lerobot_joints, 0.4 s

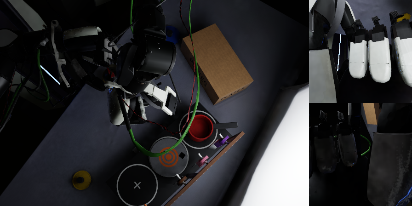R joints -25 -90 18 -114 -73 -33, 316 53 236, 51 4 -86, -38 -89 -27, 45, tips 44 106 70, 47 36 76, 22 74 7, 36 73 -8, 46 74 -26. L joints -10 -87 81 -26 89 145, 422 70 210, -18 63 -75, -34 -76 -56, 8, tips 47 -86 63, 46 -50 66, 24 -71 8, 36 -69 -6, 50 -67 -21. Camera 542 -80 833, -16 23 -96, 82 58 0
{"right_j1.pos": -24.8, "right_j2.pos": -90.1, "right_j3.pos": 17.8, "right_j4.pos": -113.6, "right_j5.pos": -72.5, "right_j6.pos": -33.3, "right_grip.pos": 48, "right_thumb_x.pos": 44.2, "right_thumb_y.pos": 105.6, "right_thumb_z.pos": 70.1, "right_index_x.pos": 47.0, "right_index_y.pos": 35.7, "right_index_z.pos": 76.0, "right_middle_x.pos": 22.2, "right_middle_y.pos": 74.5, "right_middle_z.pos": 7.1, "right_ring_x.pos": 35.8, "right_ring_y.pos": 73.3, "right_ring_z.pos": -8.1, "right_little_x.pos": 45.6, "right_little_y.pos": 73.8, "right_little_z.pos": -25.6, "left_j1.pos": -10.4, "left_j2.pos": -87.2, "left_j3.pos": 81.5, "left_j4.pos": -26.1, "left_j5.pos": 88.8, "left_j6.pos": 144.8, "left_grip.pos": 8, "left_thumb_x.pos": 46.6, "left_thumb_y.pos": -85.7, "left_thumb_z.pos": 62.7, "left_index_x.pos": 45.9, "left_index_y.pos": -50.1, "left_index_z.pos": 65.8, "left_middle_x.pos": 23.7, "left_middle_y.pos": -70.9, "left_middle_z.pos": 7.8, "left_ring_x.pos": 36.4, "left_ring_y.pos": -69.4, "left_ring_z.pos": -6.1, "left_little_x.pos": 49.8, "left_little_y.pos": -66.7, "left_little_z.pos": -20.8}

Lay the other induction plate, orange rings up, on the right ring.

{"right_j1.pos": -24.8, "right_j2.pos": -89.7, "right_j3.pos": 17.7, "right_j4.pos": -113.9, "right_j5.pos": -71.8, "right_j6.pos": -33.1, "right_grip.pos": 45, "right_thumb_x.pos": 44.1, "right_thumb_y.pos": 106.0, "right_thumb_z.pos": 70.2, "right_index_x.pos": 47.0, "right_index_y.pos": 35.3, "right_index_z.pos": 76.1, "right_middle_x.pos": 22.2, "right_middle_y.pos": 74.5, "right_middle_z.pos": 7.1, "right_ring_x.pos": 35.8, "right_ring_y.pos": 73.3, "right_ring_z.pos": -8.1, "right_little_x.pos": 45.6, "right_little_y.pos": 73.8, "right_little_z.pos": -25.6, "left_j1.pos": -10.4, "left_j2.pos": -85.4, "left_j3.pos": 81.8, "left_j4.pos": -35.7, "left_j5.pos": 85.6, "left_j6.pos": 146.7, "left_grip.pos": 0, "left_thumb_x.pos": 46.6, "left_thumb_y.pos": -85.8, "left_thumb_z.pos": 62.8, "left_index_x.pos": 45.9, "left_index_y.pos": -50.1, "left_index_z.pos": 65.8, "left_middle_x.pos": 23.8, "left_middle_y.pos": -70.9, "left_middle_z.pos": 7.8, "left_ring_x.pos": 36.4, "left_ring_y.pos": -69.4, "left_ring_z.pos": -6.1, "left_little_x.pos": 49.8, "left_little_y.pos": -66.7, "left_little_z.pos": -20.9}
